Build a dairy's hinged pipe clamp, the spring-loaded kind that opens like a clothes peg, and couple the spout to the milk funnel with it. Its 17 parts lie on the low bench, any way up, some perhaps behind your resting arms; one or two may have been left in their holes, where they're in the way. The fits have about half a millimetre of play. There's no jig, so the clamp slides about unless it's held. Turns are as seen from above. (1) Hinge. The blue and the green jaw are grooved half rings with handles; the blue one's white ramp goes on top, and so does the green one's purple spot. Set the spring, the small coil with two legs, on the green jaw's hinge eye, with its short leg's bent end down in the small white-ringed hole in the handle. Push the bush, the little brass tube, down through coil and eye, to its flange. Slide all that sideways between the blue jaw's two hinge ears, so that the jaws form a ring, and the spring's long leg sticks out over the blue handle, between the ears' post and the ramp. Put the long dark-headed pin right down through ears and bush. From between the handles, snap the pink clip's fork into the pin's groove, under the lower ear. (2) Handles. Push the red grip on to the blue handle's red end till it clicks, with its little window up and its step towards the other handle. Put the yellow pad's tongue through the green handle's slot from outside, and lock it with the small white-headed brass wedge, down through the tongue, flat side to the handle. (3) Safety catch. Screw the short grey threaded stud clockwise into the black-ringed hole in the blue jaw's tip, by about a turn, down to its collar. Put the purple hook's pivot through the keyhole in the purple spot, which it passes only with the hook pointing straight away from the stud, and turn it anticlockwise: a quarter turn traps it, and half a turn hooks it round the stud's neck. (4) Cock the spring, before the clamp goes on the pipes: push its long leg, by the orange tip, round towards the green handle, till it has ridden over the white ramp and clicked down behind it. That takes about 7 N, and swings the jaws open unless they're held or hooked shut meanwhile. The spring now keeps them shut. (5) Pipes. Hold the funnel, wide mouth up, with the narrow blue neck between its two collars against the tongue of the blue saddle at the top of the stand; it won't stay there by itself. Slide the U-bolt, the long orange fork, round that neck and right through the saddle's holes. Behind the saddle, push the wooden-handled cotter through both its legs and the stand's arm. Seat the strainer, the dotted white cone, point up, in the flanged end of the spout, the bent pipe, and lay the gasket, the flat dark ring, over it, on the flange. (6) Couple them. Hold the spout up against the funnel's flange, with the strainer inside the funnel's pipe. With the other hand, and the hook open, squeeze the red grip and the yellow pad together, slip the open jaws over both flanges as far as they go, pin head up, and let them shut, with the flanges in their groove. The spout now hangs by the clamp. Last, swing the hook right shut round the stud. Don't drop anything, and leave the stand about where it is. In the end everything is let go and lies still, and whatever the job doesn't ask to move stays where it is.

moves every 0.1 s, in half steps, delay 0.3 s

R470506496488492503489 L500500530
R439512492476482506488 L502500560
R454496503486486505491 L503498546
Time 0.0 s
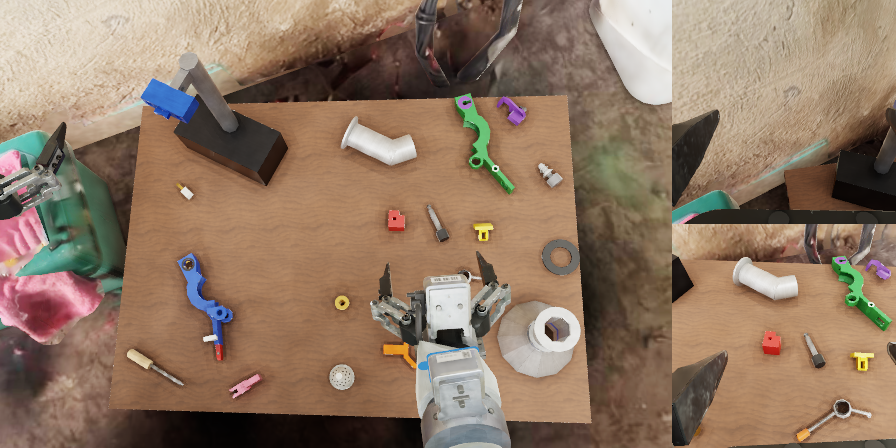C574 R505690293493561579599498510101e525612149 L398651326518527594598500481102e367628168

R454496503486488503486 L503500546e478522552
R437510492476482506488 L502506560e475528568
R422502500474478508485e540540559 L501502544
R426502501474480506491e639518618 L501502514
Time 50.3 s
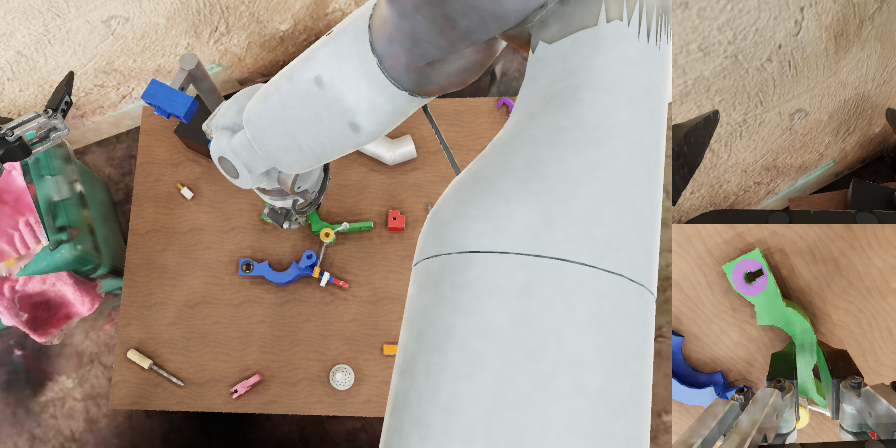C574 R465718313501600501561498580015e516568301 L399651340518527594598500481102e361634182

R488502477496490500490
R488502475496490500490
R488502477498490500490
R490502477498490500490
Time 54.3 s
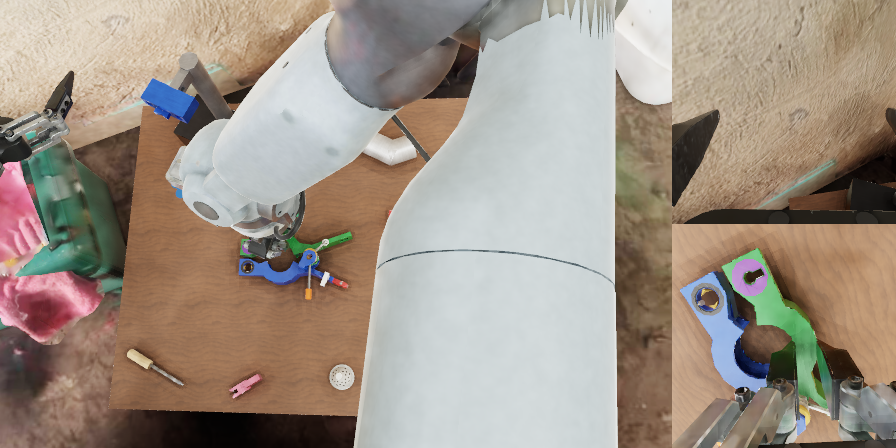C574 R458718305501600501542499591014e510568302 L399651340518527594598500481102e361634182

R501502492
R502502494
R502502494
R502502494
R502502494
R502502494
R502502494
R502502494
R502502494
R502502494
R502502494
R502502494
R502502496
R502502496
R502502496
R502502496
R502502496
R502502496
R502502496
R502502496
R502502496
R502502496
R502502496
R502502496
R502502496
R502502496
R502502496498500500514
R502502496498500500509
R502500498500500500506
R502498506
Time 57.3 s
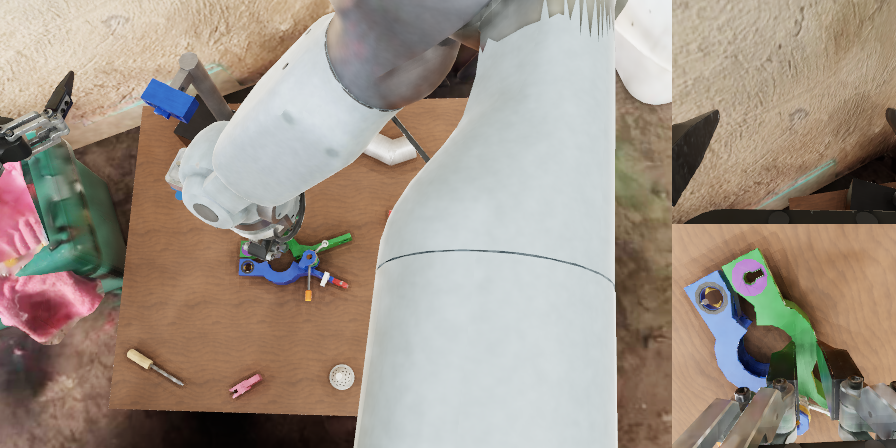C574 R457718304501600500542499591015e510569302 L399651340518527594598500481102e361634182

R501496508
R501496508
R505468508
R507440510502504500500
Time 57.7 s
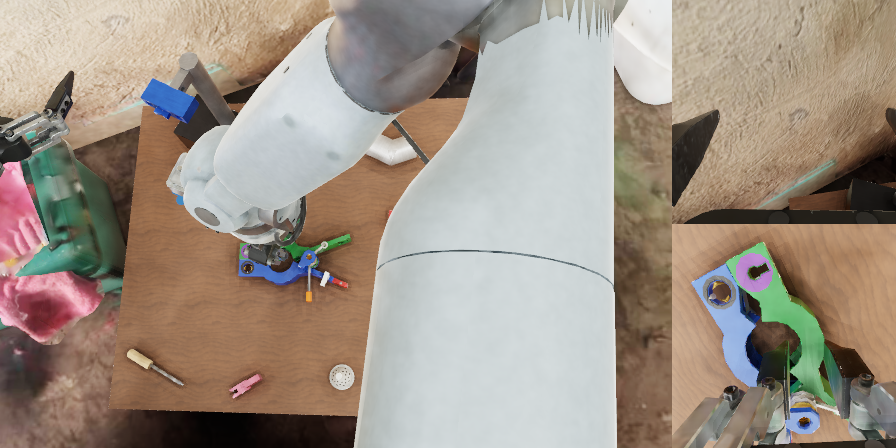C574 R458719302501600499542500591023e511568302 L399651340518527594598500481102e361634182

R527428514512516505510
R547432513521528511510
R566456497519530513507
R568476495517526515500
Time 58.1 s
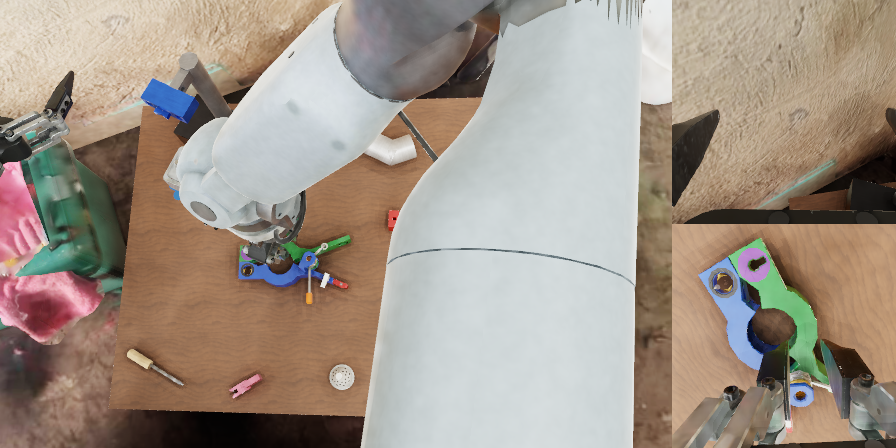C574 R462709304499600505549496587028e520563300 L399651340518527594598500481102e361634182

R554488496511518509500
R556492498511518509505
R563492508515522513505e595512449
R566498499511520509500e585514450
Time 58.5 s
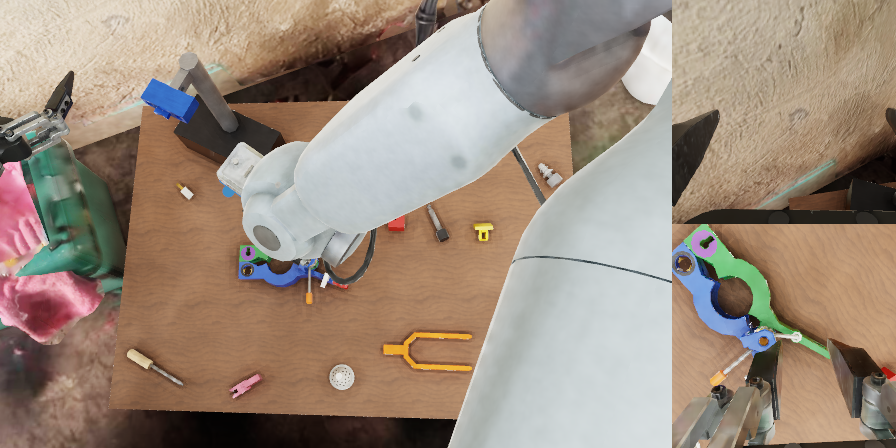C574 R473705302493599515563493577032e536559294 L399651340518527594598500481102e361634182

R558500496511520509505
R564498501515524513500
R564500499511520509500
R564500497511520509500
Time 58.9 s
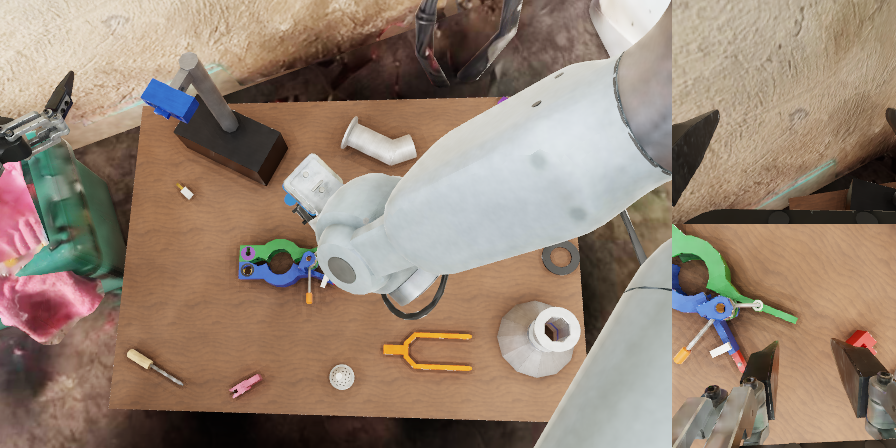C574 R484704303487596526574492567037e551561286 L399651340518527594598500481102e361634182

R567496505515524513500e573514425
R564502497511522509500e563516429
R554508498509520509500
R546508505511516511500
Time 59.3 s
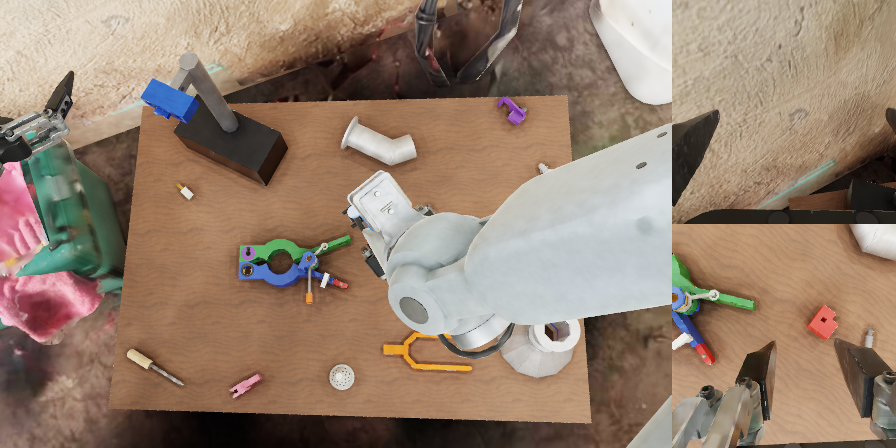C574 R499704303483591538585494553040e564563274 L399651340518527594598500481102e361634182

R550512502509516509500
R544510505508514505500
R527506506506508502500
R517510507504504502500
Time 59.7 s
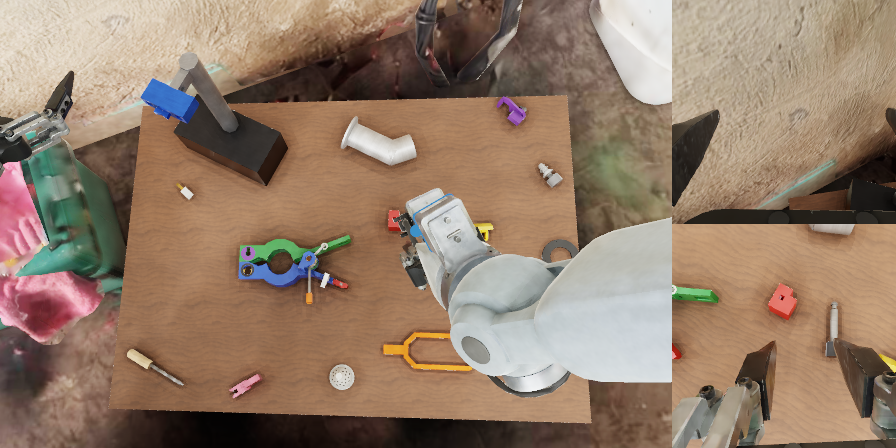C574 R506706302481587545590498543040e571565265 L399651340518527594598500481102e361634182

R513514511504504502500
R517514511502504502500
R513512511502504502500e505514488
R513510513504504502500e505514488
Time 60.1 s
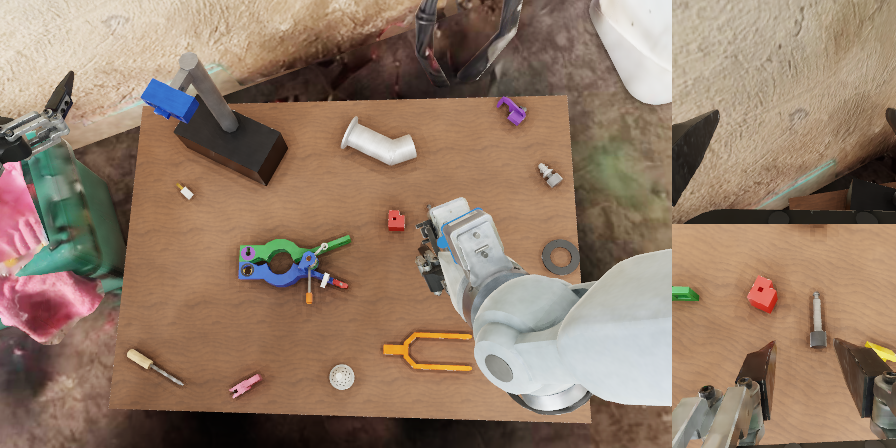C574 R510708302481586548592499539040e573568261 L399651340518527594598500481102e361634182

R513510511504504502500
R513510513504504502500
R509506513
R507500510
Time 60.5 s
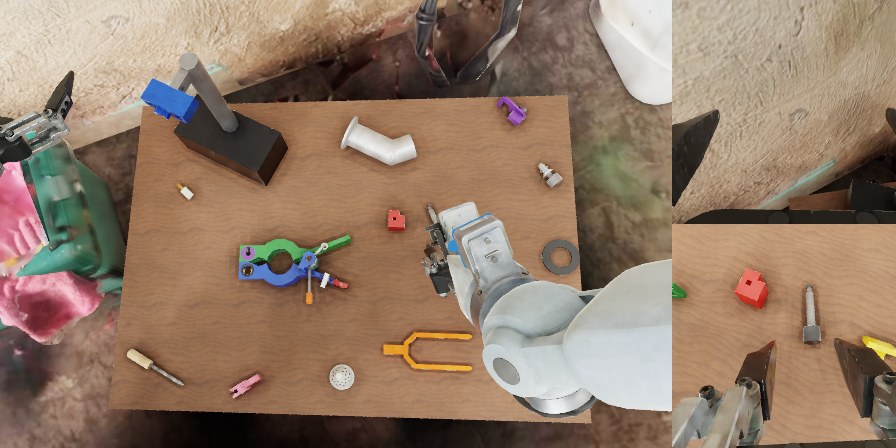C574 R511711302480585549593500538040e574570260 L399651340518527594598500481102e361634182

R503496512
R503496512
R503496512
R503496510
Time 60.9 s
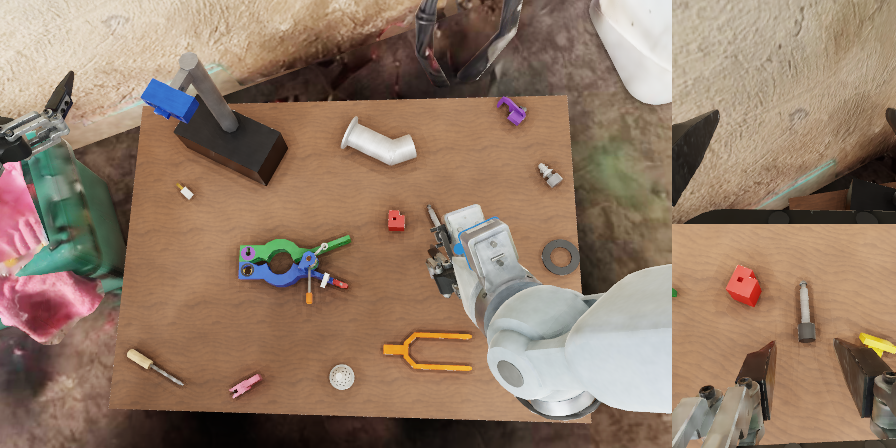C574 R512712303480584550593501537040e574571260 L399651340518527594598500481102e361634182

R503496510
R503498508
R503498508
R503498508
R503498508
R503498508
R502498506
R502498504
hold
R500512506496500498488
R499522508494500496488
